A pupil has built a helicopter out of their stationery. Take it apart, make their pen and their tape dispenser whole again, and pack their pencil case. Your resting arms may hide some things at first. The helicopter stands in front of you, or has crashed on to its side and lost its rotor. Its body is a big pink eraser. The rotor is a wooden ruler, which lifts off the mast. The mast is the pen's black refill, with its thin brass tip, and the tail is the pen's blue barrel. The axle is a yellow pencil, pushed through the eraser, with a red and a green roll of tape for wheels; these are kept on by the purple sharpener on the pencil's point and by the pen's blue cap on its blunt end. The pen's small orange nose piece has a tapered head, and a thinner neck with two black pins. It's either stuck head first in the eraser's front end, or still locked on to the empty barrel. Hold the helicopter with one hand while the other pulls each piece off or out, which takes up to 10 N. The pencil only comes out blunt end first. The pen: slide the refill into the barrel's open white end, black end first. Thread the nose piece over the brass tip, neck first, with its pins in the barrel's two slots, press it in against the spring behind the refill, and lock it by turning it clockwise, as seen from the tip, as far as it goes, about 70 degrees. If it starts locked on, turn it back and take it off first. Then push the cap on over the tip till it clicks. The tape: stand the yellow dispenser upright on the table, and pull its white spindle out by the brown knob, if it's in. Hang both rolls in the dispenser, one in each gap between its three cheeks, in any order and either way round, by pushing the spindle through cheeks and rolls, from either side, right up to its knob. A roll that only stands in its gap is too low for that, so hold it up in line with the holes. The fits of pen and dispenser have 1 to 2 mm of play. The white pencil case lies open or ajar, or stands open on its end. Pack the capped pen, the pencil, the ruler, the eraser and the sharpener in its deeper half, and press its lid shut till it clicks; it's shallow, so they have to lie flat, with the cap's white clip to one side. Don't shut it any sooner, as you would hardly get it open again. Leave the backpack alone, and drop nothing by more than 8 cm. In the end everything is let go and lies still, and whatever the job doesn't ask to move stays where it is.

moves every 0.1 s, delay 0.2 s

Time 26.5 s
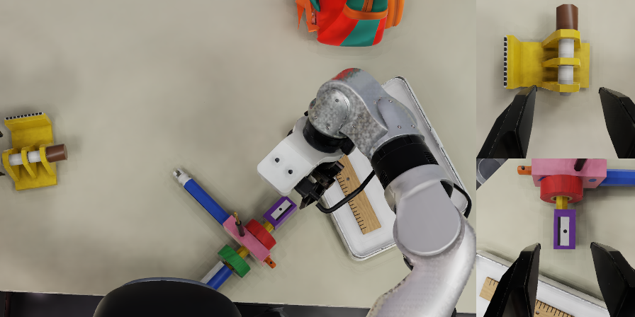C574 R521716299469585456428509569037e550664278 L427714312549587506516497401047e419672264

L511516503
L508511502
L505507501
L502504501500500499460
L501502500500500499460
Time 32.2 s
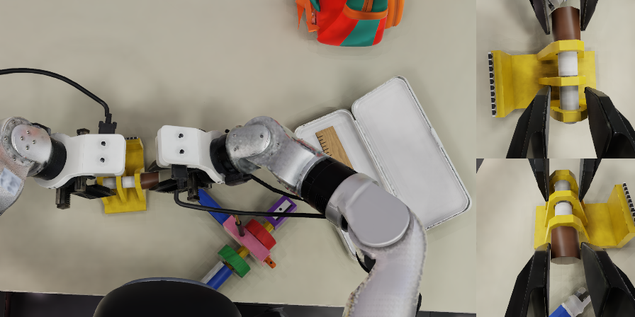C574 R475722305416553489490506599021e541676281 L463721304550586498501497400024e420675264

R518501502
R521501503
R524501504
R523500504
R523500504
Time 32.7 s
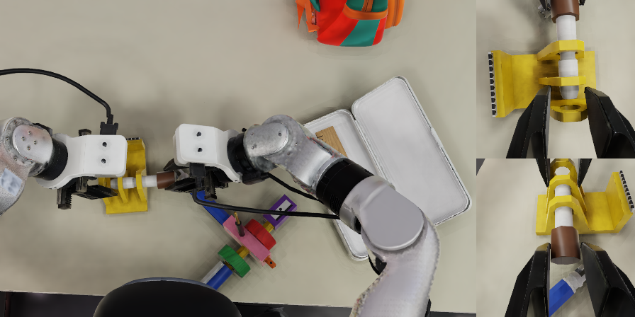C574 R481722306416553488490507599021e545675279 L464721304551586498500497400024e420675265

R520501503
R516501503
R511501502
R510500502
R510500502
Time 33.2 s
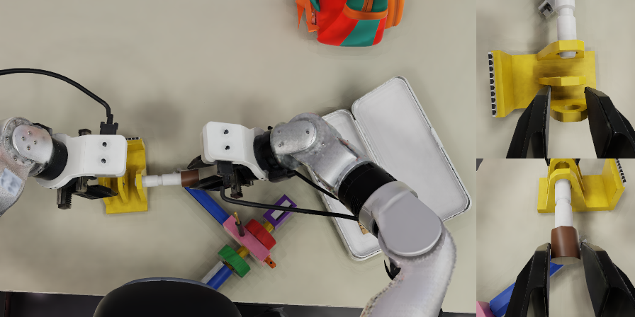C574 R488722306416553488490507599021e549675278 L464721304551586498500497400024e420675265

R511501503
R511500504
R511500505
R509499507
R506499506
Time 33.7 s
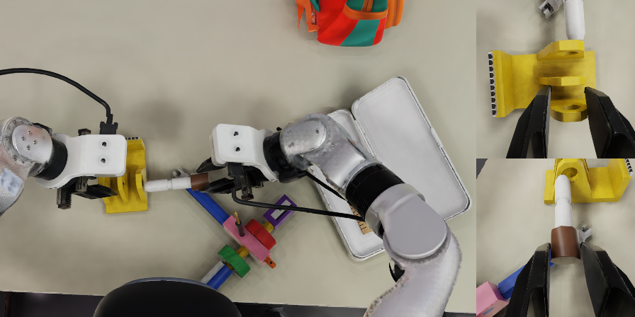C574 R491722305416553485488508599021e550675277 L464721304551586498501497400024e420675265

R504499505
R504499505
R503499505
R503500505
R502500504
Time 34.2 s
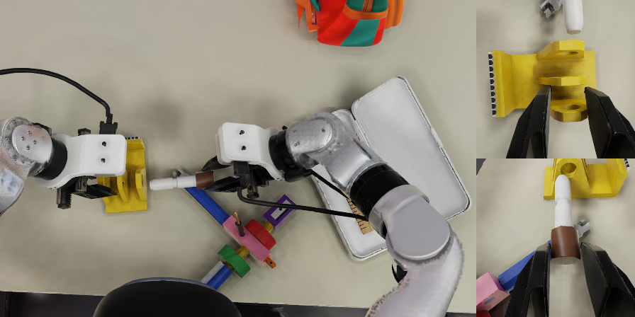C574 R493722306416553486488508599021e551675277 L464721304550586498501498400024e420675265

R502499503
R500499502
hold
hold
hold
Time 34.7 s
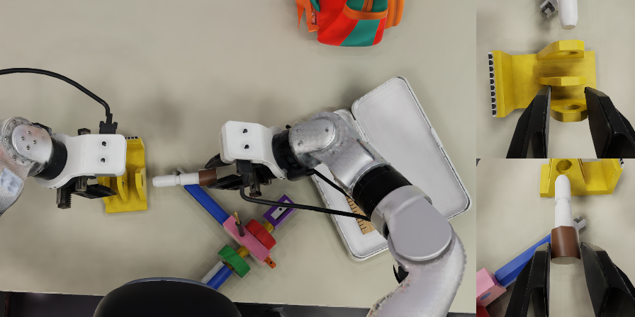C574 R494722307416553488489507599021e551675277 L463721304550586498501498400024e420675265

hold
L500500499499500500516
L500500499499500500516
L500500499499501500513
L504498497500503499500
L503498498
L503498499
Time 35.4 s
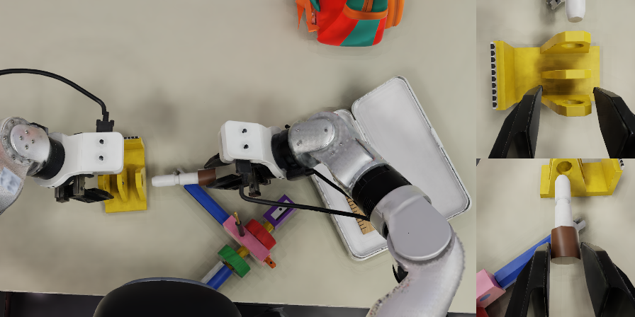C574 R493722307416553488489506599021e551675277 L462722305549587500504497400038e420675264

L502498500
R508501507500506500490 L495487499
R516503515501513500490 L488474499
R523506528502524500490 L511473495498511493500
R525507537502531500490 L539479490496521486500
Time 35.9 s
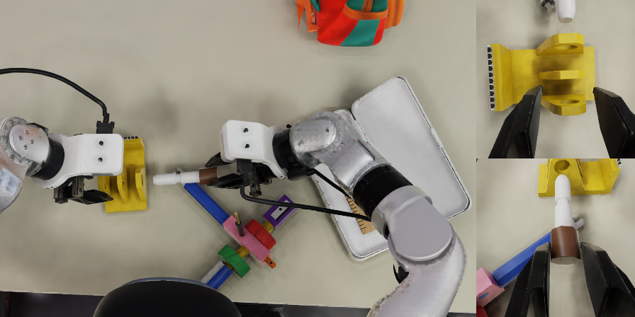C574 R495723308416553491493506600021e551675276 L461720304549587498502497400038e420675265

R524506543502535500490 L560488486494528481500
R524504546502537500490 L563492485494529480500
R512498538502534500490 L564496484494529480493
R502492529502530500490 L562499484494529481493
R497502514500517500490 L553503486495526484495
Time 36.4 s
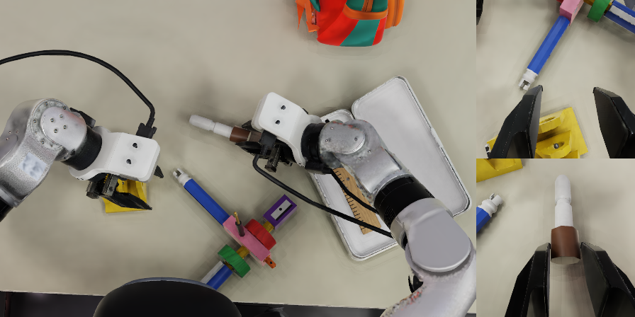C574 R505726324422554532538501592021e555676273 L481714299562574473467493406037e427679272

R497513506500508501490 L544506489496523486500e540510520
R500517503 L525513494498514492500e526505512
R502514502 L513518496498507495500
R502507502501500499514 L504514498499502498500
R502504500500500499508 L503506498
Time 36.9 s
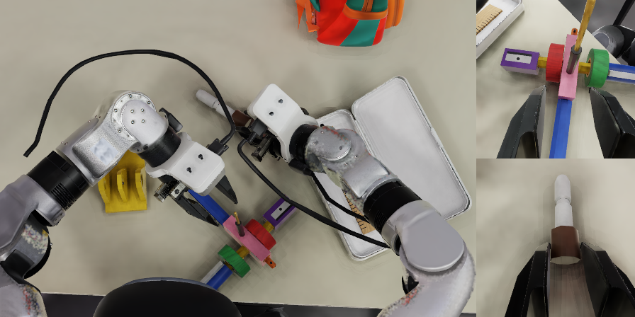C574 R504729329430553547556501583021e554678274 L500716293562558447437497422031e442686280

R502503499500499499506
R501502498 L502500498
R501502499 L501500498
R501503498 L501500498
R501502499 L501499499
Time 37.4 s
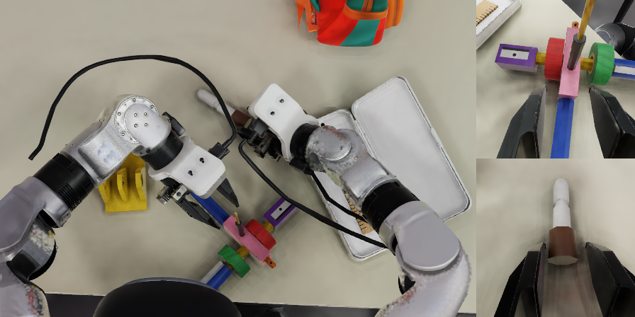C574 R505730330430553548556500583029e553679274 L501719293562557446437497423031e444687280

hold
hold
hold
L504508497
L507517494499500499500
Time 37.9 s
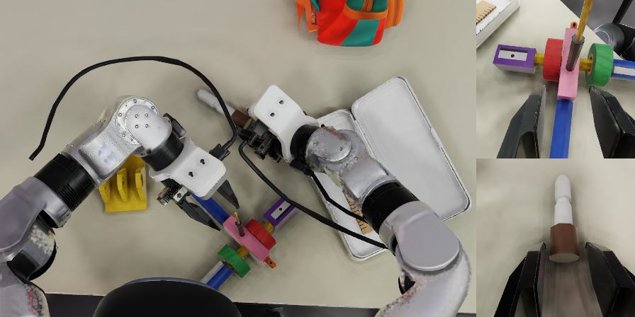C574 R505730330430554547556500583029e554679274 L501719292562557446436497423031e444687280

L508521493
L505521495
L503515497
L501510498
L500506499500501501469
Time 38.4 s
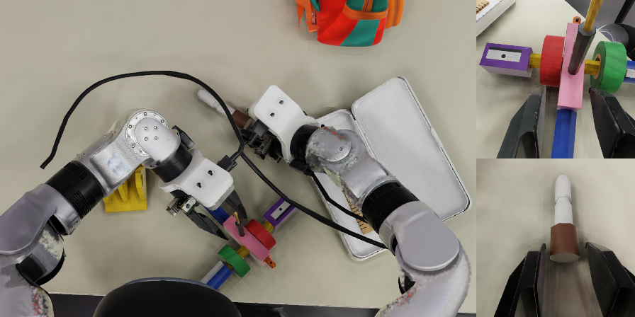C574 R505730330430554547556500583029e554679274 L504725290563555445436497423031e446690279

L500504499500501501469e501497502
L499503499500501501483e500496502
L498503499499500501484
L498503499499499501484
L499503500500499501484
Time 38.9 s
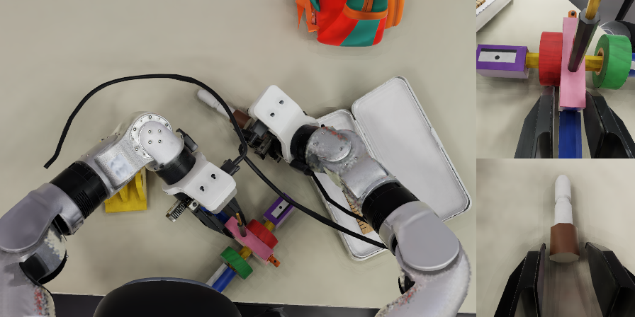C574 R505730330430554547556500583029e554679274 L504726290563555445435497424017e446690279

L499503500
L499503500
L499503500
L499502500
L499502500
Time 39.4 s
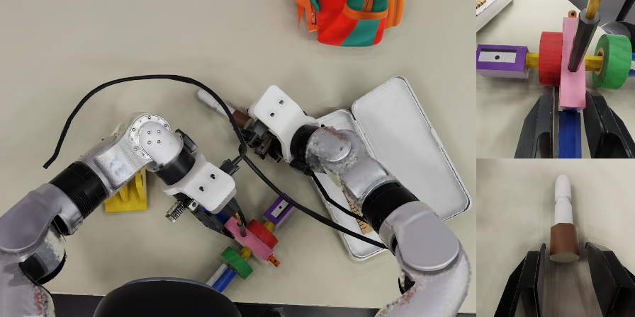C574 R505730330430554547556500583029e554679274 L504726289563554445436498424017e446690279

L499502500
L499502500
L499502500
L499502500
L499502500
L499502500
L499502500
L499502500
R506487496 L499490500501501502490
R513474492500499500500 L499478500503503503490
R520469481504486497510 L499473499514511506490
R521472472508474495510 L502473497523519506490
R526478464512465493506 L502480495528523508490
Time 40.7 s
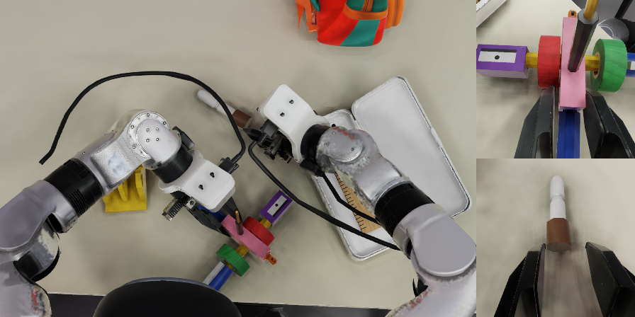C574 R509726328430554547555498584030e557676272 L503724290560559446435497424017e445687280

R528480461514463493500 L502485494528523509490
R528481459514462493500 L502493495524519507490
R529484458514463492500 L502500496520516506490
R526486455513463492500 L501501499512509503490e503487503
R523487454513464493500 L502497501507505500490e502487503
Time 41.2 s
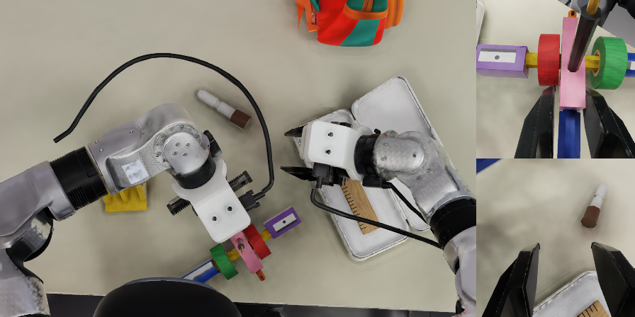C574 R520716312419556518507480598038e565669265 L503718288536583457415511448017e445678283

R517490457512467494500 L503496500502502498490
R512493461511471494500 L504495498500502497490
R501501473507481496500 L505493500
R491509482504489498500e502505496 L505493500
R490507493502496500500e501507498 L504494501
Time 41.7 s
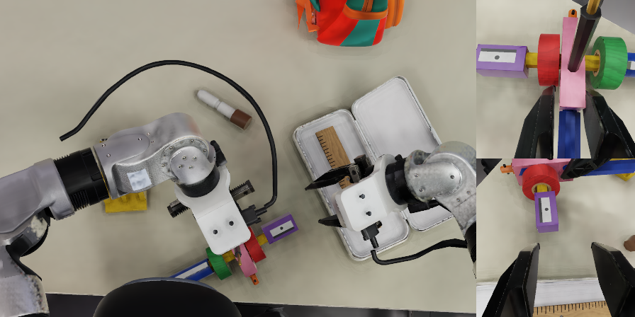C574 R528712294425565489459466585038e569666259 L502719287532587462412512454017e446675284

R494503498 L503496501
R498498503 L502497501
R499499501
hold
hold
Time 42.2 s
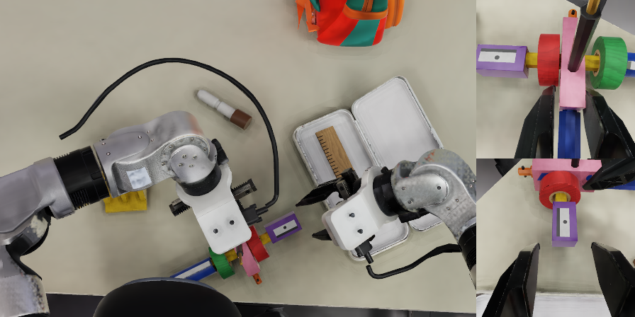C574 R525714291426566485452464580038e569667259 L503718288533586462412514455017e446674284

hold
R493506499498501501500
R486513497497501500500
R483517496497501499500
R485517495497501498500
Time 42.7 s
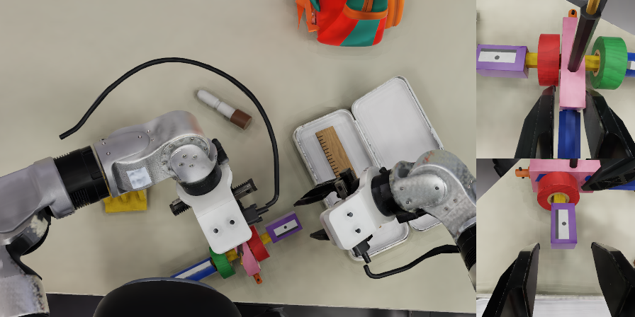C574 R524715291425565486453465581038e569667259 L503718288533586462412514455017e446674284

R490512497
R494508497
R498505498499500500462
R499503498499499500462
R499502499500499500475
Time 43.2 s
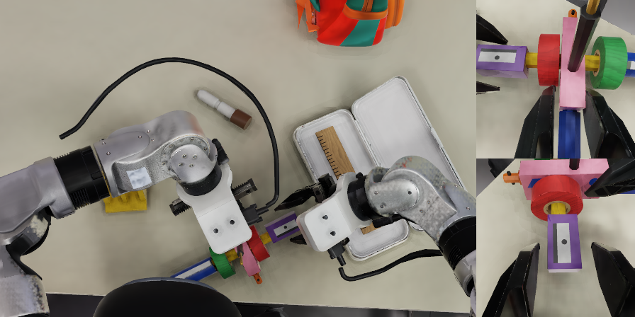C574 R519720291426565485455467583031e568669261 L503718288533586462412514455017e446674284

R499501499500499500478
R499501498500499500478
R500501499500499500478
hold
hold
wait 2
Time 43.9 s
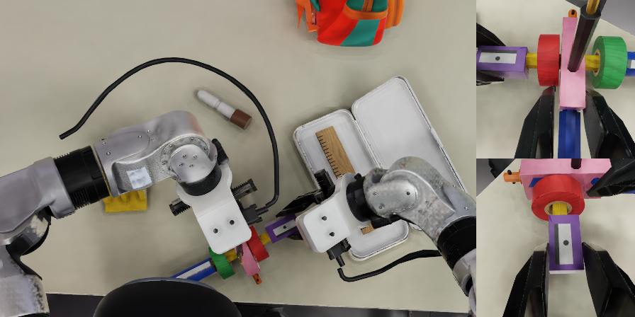C574 R518720290426565485454467583022e568670261 L503718288533586462412514455017e446674284

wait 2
R503500501
R505499502
R508498504
R510498506
R513497508
R516497510 L497501499
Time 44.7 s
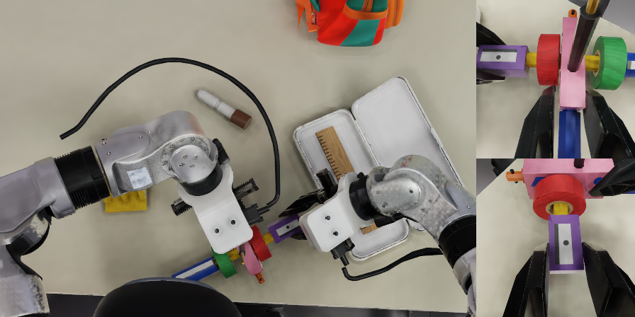C574 R520720291426565483453467582022e568670261 L504718288535586462412515455017e446674284

R518495512500502497490 L497501499
R517494512501502496490 L498501499
R515494512502502496490 L498501499
R510495509502502497490
R507494509502502499490
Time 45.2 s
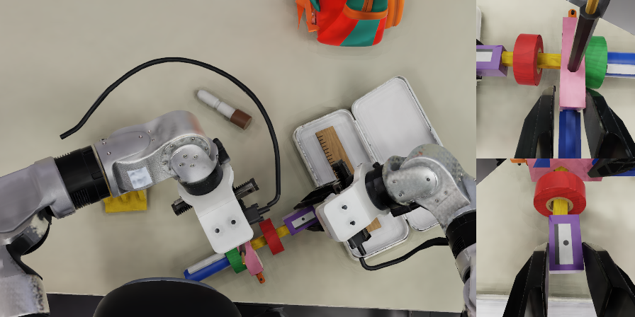C574 R525719293428567482451469581022e567671262 L503718288534586462412514455017e446674284

R505493508502502499490 L502500501
R507492510503502499490 L502500501
R506492509503501499490
R507492510503502498490
R504493508502502499490
